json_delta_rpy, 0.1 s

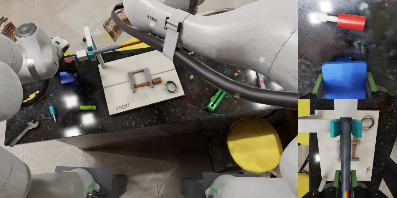R 504 7 313, -1 1 -100, -95 -31 1, 15. L 479 412 30, 0 0 -100, 25 -97 0, 61. Camera 75 5 917, 32 2 -95, 4 -100 -1

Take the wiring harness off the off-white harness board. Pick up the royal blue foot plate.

{"right": {"position": {"x": -1.0, "y": -0.2, "z": 13.3}, "grip": 0.00}, "left": {"grip": 0.24}}
